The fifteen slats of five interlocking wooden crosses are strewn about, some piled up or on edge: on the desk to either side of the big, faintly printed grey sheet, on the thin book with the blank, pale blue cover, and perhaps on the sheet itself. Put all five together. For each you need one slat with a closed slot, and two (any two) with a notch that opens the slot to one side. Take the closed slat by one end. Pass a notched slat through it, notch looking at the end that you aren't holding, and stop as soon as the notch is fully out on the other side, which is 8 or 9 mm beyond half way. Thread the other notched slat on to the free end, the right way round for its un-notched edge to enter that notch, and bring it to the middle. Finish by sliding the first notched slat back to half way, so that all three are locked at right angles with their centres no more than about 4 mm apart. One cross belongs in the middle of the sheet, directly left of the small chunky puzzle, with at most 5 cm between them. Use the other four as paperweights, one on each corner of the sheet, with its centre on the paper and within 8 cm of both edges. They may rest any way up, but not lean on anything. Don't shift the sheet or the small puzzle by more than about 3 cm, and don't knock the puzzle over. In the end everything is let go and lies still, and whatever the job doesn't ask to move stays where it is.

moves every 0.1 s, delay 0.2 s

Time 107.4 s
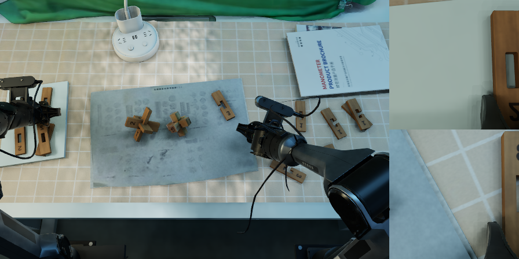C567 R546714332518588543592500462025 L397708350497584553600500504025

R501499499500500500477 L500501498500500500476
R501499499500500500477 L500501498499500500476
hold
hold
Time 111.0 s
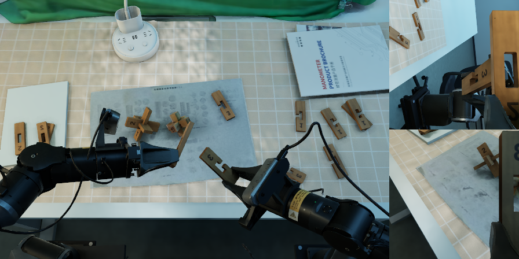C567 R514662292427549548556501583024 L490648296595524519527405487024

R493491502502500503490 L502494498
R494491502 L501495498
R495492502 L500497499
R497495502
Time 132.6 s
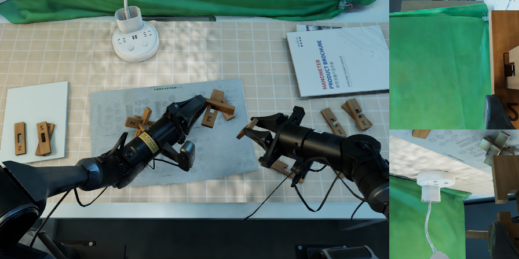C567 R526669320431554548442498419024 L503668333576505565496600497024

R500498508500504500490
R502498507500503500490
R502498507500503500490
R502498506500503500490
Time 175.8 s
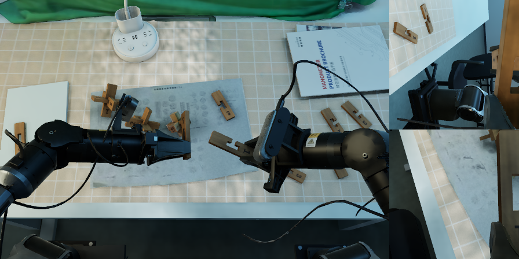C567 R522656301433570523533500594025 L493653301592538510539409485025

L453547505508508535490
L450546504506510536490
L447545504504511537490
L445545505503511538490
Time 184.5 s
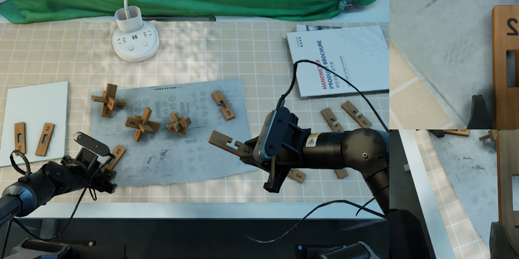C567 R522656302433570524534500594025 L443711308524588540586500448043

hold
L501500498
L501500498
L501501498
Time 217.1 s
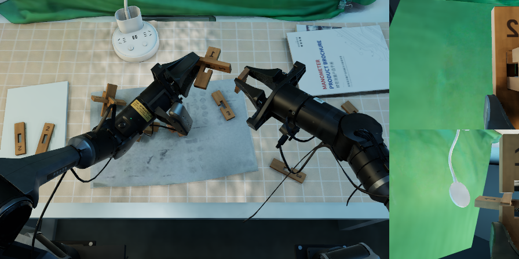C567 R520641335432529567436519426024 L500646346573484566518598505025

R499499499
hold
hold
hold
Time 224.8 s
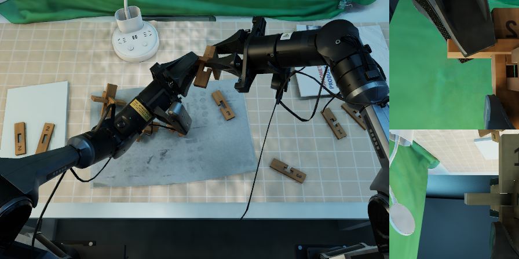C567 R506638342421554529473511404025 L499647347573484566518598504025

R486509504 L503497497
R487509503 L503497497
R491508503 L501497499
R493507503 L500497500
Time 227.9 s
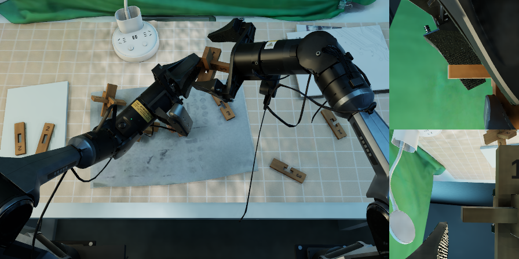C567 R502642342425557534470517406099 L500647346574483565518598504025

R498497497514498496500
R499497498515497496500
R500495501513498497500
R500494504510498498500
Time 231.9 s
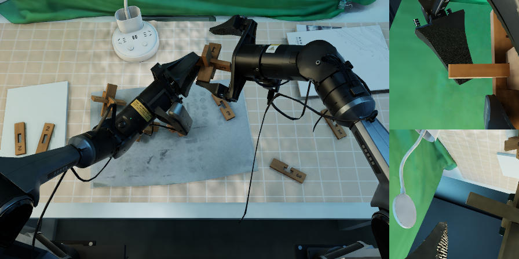C567 R505641344428553544474539411100 L500646346574483565519598505025

R530483468498496499500 L497504500
R531495469500492493500 L493509499497498504490
R530508470501488488500 L489511498496498506490
R532523475505484482500 L483517496493497510490
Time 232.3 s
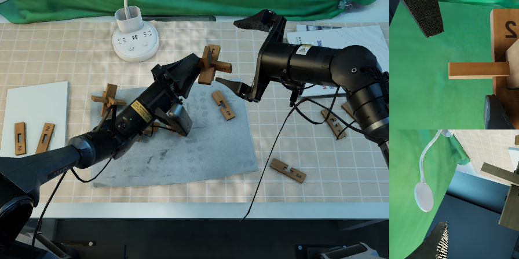C567 R517632340429550550470543415100 L500648346574485565517598503025

R536533479509481477500 L478522495491496512490
R537540483512479474500 L471529491488495514490
R537542485513477473500 L467533488486495515490
R536542486512476473460 L465532484485494515490
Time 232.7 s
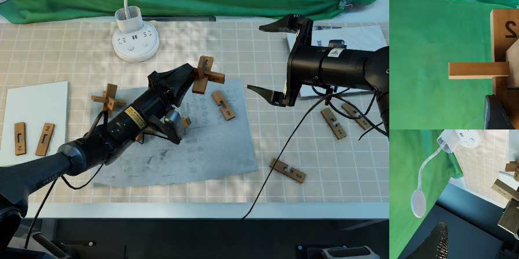C567 R531638339435558550490558419100 L494655342574500568505600495025

R536543487511476474460 L464531482484494516490
R535545488510475474460 L465525481485493515490
R535547488509475475478 L466521481486492513490
R534546486507474476492 L467518481487492512490
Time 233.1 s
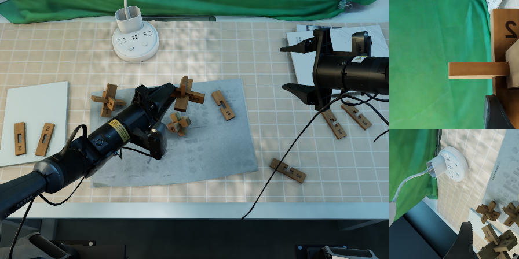C567 R547647341445566551523571433053 L484664335568524569487597479025

R533545486506473476500 L467517481488491512490
R532543485506472477500 L466517480488491513490
R532543485505471478500 L465517479488490513490
R532542485505471479500 L466518478488490513490
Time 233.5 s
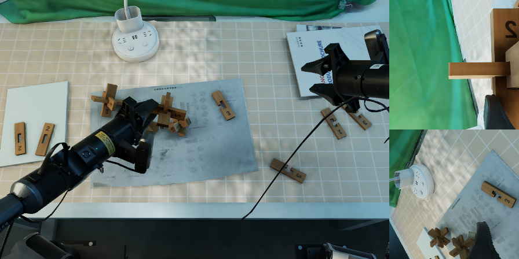C567 R562659342454573551556568452045 L473669329557542570476591465025

R532541485504471480500 L466518477489490513490
R533539485504470481500 L466518478489490513490
R533539486504470481500 L465518478489489513490
R533538486503470482500 L464519478489489514490
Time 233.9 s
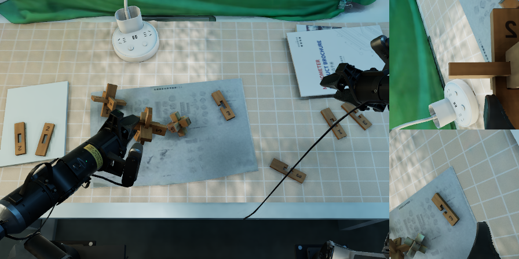C567 R577669342460578548580555477045 L462674321543558569467582452025

R533537486503470483500 L464519478489488514490
R533537485503469484500 L465517479490488514490
R533535485504468484500 L467516481491489513490
R532534485504468484500 L468516483493489512490
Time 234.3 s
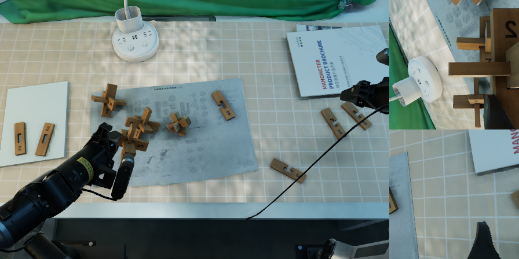C567 R593680341466583545593536505045 L452680314526571566461570440025

R532533485503468484500 L470517485494490512490
R530532485503468485500 L474519489495491510490
R529532486503468485500 L477521492497492509490
R519535490502472488500 L484522494498494506490
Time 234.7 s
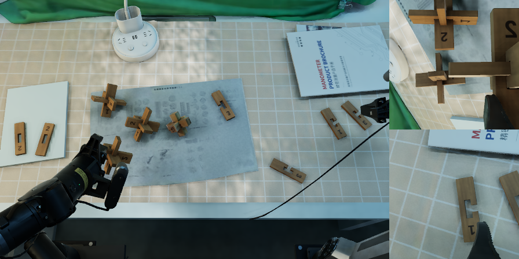C567 R609690339472586542593514535045 L443685309510578562460560431025

R510537494501476491500 L488523495499496504490
R497535497499483496500 L492520496499497503490
R488532499498488500500 L496516498
R482521497497492503500 L499509499
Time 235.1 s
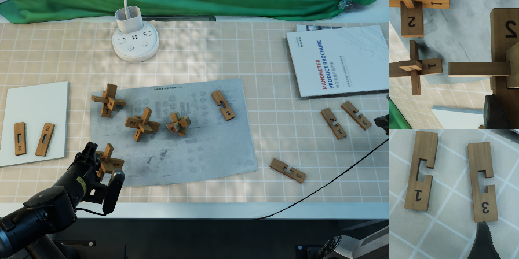C567 R619700339477588541583496556045 L439692307504578562460558429025

R479513495496494505500 L499505500
R477507493496495506500 L499502500
R476506492496495506500 L499502500
R477505492496495506500 L498502500
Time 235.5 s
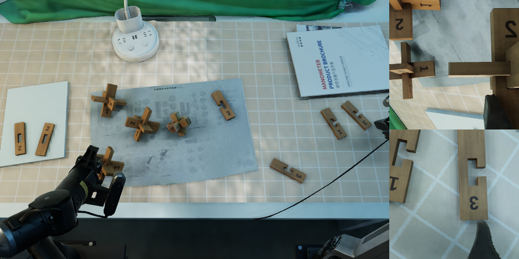C567 R621704340479588542582493557045 L439694307504578562461558429025

R476505492496495506500 L498502500
R481503494497496505500 L498501500
R486501496498497504500
R493500497499498502500
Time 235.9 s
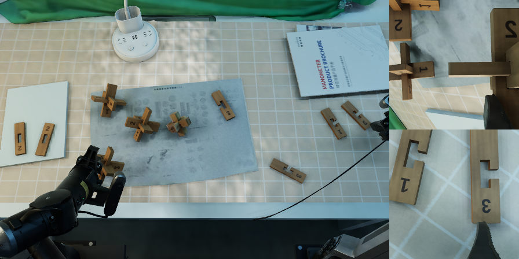C567 R617706339475589539581497559045 L439694307503578562460558429025

R497499499
hold
hold
hold
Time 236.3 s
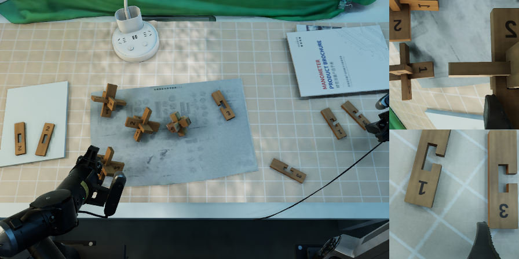C567 R615706338472588538580499560045 L439694307503578562460558429025

hold
L500503500
L500506500
L500505500
L501505500
L502505501
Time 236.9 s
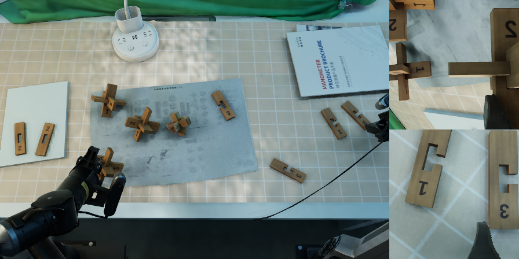C567 R615706338472588538580499560045 L438696306502579562460557428025

L502507500
L502507500
L502507500
L502506501
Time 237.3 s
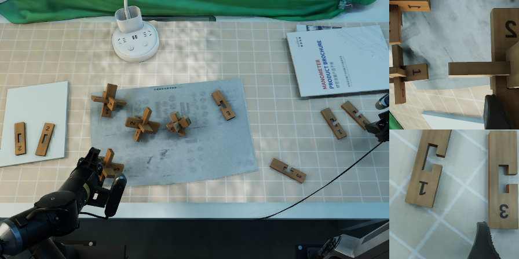C567 R615706338472588538580499560045 L438698306502579562459557429025

L502506501
L502506500
L502507500
L502507500
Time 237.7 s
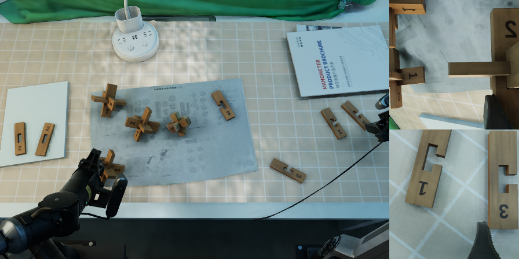C567 R615706338472588538580499560045 L438700307502579562459557429025

L500500500500500500490
L500500500
hold
hold
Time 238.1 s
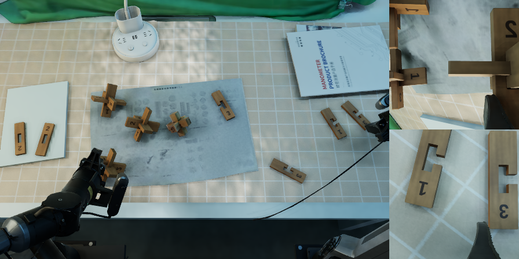C567 R615706338472588538580499560045 L439700307502578563460558430025

hold
L501501499500499499520
L501501499500499499520
L500501499500499499516
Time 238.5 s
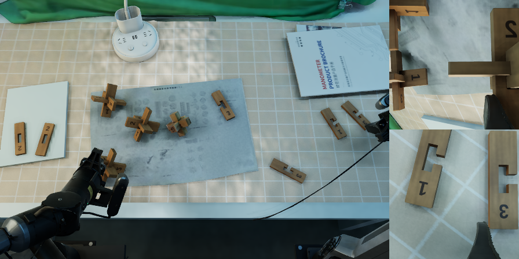C567 R615706338472588538580499560045 L439700307503578563459558430027

hold
hold
hold
hold
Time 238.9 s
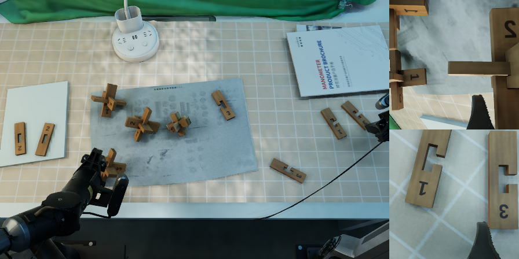C567 R615706338472588538580499560045 L439700307502578563460558429043

L499494498
L498488497501500501500
L494478491
L492466488
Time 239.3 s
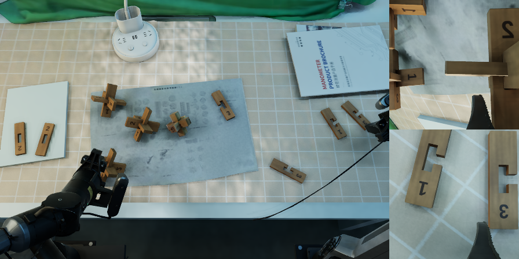C567 R615706338472588538580499560045 L439700307502578562461558428043

L490464487501498499500
L489468486499496499500
L485476490496489495500
L482483494494483492500
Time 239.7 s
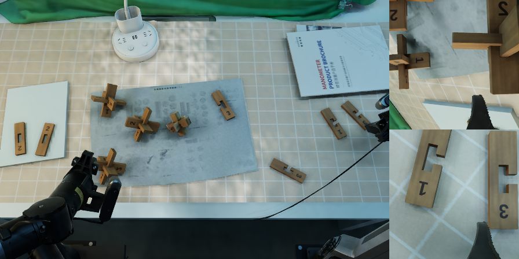C567 R615706338472588538580499560045 L436690302502577563463559429043

L478489500494474488500
L476492504495467484500
L473495509496462482500
L474497512497461481500
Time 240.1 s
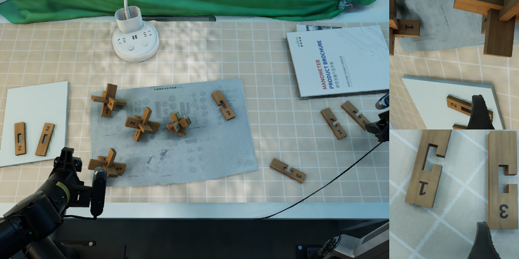C567 R615706338472588538580499560045 L428686301493582556490556418043

L474500514499462480500
L473501516500462480500
L471502517502462479500
L469502518503461479500
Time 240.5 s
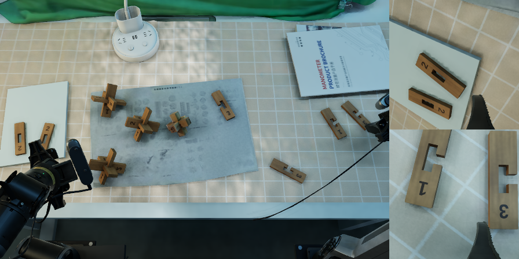C567 R615706338472588538580499560045 L419688303486587547541548422043

L467503518505461479500
L465504518506461479500
L463504518508461480500
L461504518509461480500
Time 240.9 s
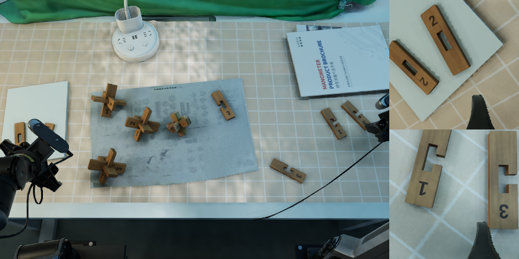C567 R615706338472588538580499560045 L410690307487590541577535447043

L460504517510462481500
L459505516510463482500
L462509517510469485500
L465515518510474488500
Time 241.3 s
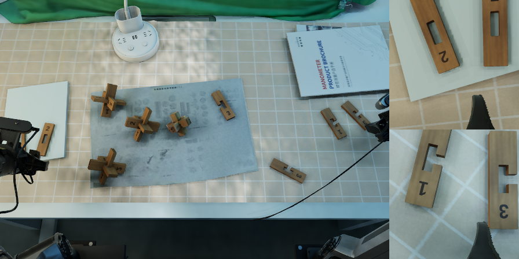C567 R615706338472588538580499560045 L398695312491591540599512495043

L474518518507483494500
L480519516505490498500
L486511511503495501500
L491503507502498502500
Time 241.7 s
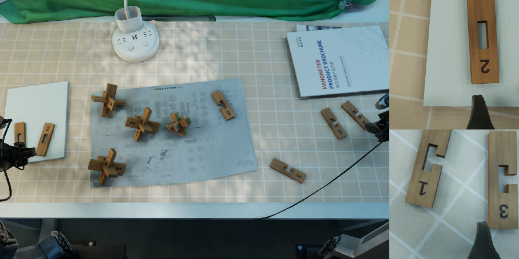C567 R615706338472588538580499560045 L390702317492590544598499520043

L495499503
L496498502
L496498502
L496498502
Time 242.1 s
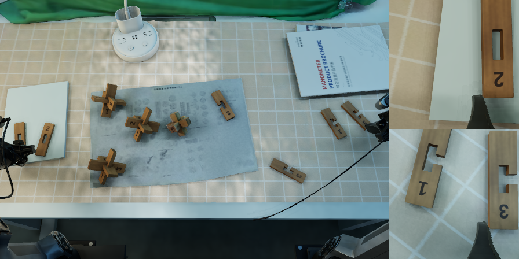C567 R615706338472588538580499560045 L388703318491589544598500521043

L497498502
L498498502
L498498501
L498498501
L499498501
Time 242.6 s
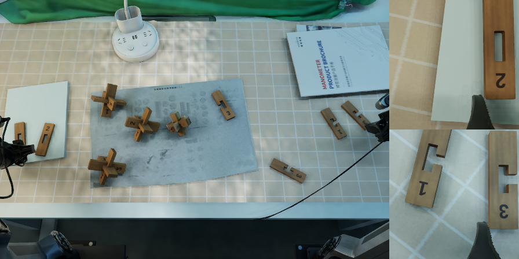C567 R615706338472588538580499560045 L388703318490589545598500522043

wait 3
R498507502 L499504504
R496512504499501500500 L498508508501500500500
R496514505 L498510508
R496516504 L499509508
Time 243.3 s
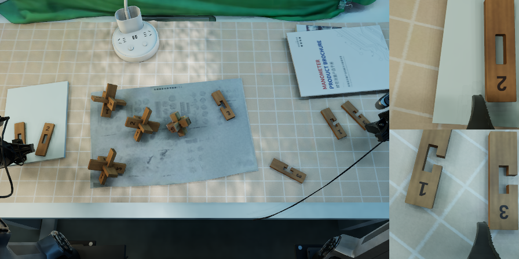C567 R615706339473589538579498561045 L387704319490589545598500522043

R496517503 L500508507
R496517502499502502500 L500508506501501501500
R495516501499502502500 L500508505
R496513500 L500506503
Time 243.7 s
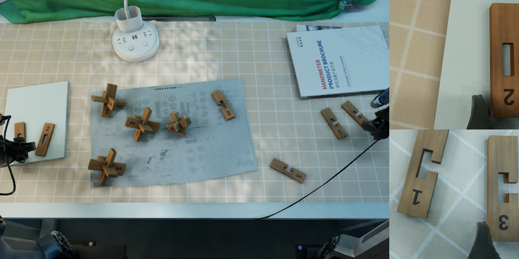C567 R614709341474589538580498560045 L387706322490588546597500522043

R497513500 L502507501
R497513500 L503508501
R497513500 L503507501
R497512499 L503506500
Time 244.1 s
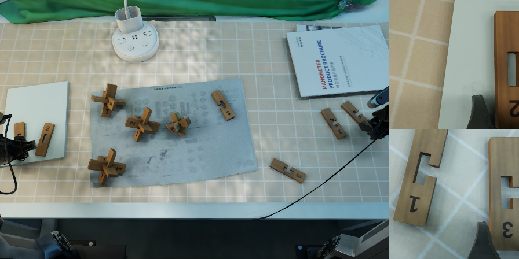C567 R614711342474588538580498560045 L386707323489587547597501522043

R497510498 L503504499
R498509498 L503504499
R498508498 L503503499
R498508498 L503503499
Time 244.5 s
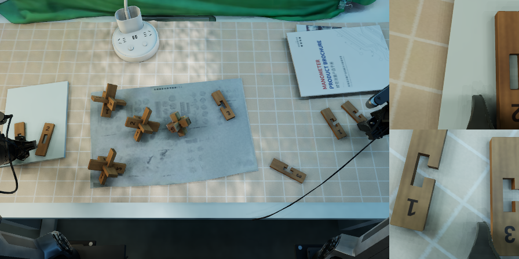C567 R613712342474588538580498560045 L386708323489587547597501522043

R498508498 L503503499
R498506498 L503502498
R499504499 L502502498
L501501498
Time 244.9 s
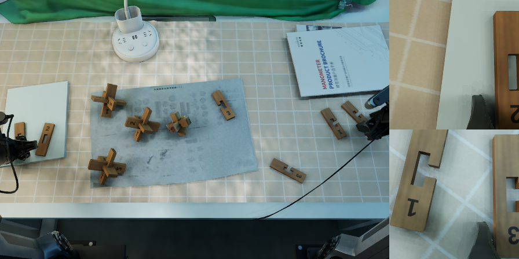C567 R613713342473589538580499559045 L386708323489588547598501522043

hold
hold
hold
R500500500500500500460 L500500500500500500460
R500500500500500500460 L500500500500500500460
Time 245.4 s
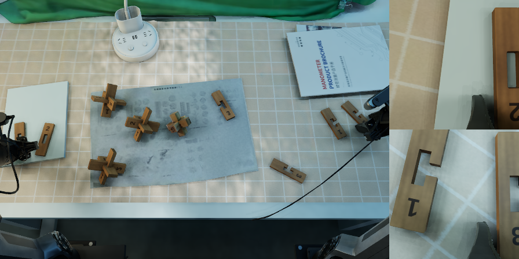C567 R613714342473589538580499559045 L386709323489588547598500522043

R500500500500500500471 L500500500500500500471
R500500500500500500477 L500500500500500500476
R500500500500500500477 L500500500500500500476
R500500500500500500477 L500500500500500500476
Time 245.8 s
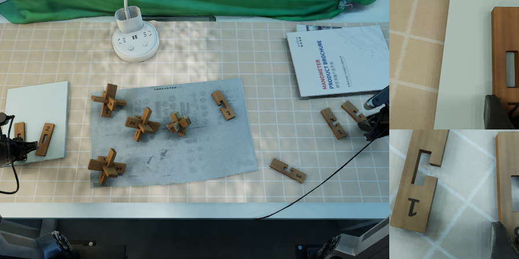C567 R613714342473589538580499559024 L386709323489588547598500522024

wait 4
R499492500 L501493501
R498483500 L502487503501501499490
R491471497500500502490 L510475504502501497490
R485460494 L516465506502502495490
R471459488501498504490 L530463505502503492490
R459465482501497505490 L541466502501504489490
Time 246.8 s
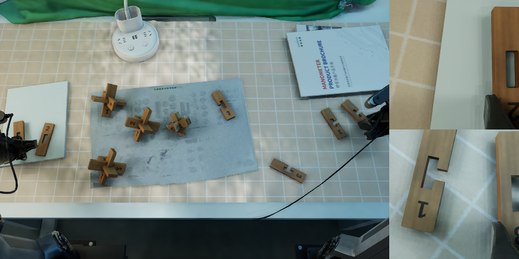C567 R611710341472588538581501559024 L388705323491588547598498522024

R446472475501497507490 L557471501502506484490
R439475473501497509490 L568473501502507480490
R436475472503498509490 L575473499503508478490
R435475472504498509490 L579473498503508476490
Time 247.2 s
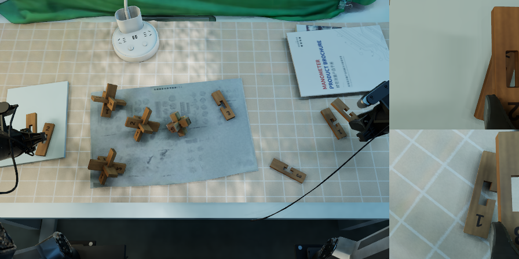C567 R595698334465586538578504563024 L405694324508587549597483515024

R436475471504498510490 L580473494501508475490
R437475470505497510490 L580472492501508474490
R437476467505497511490 L578470488499509474490
R437477466506497511490 L578469486499510474490
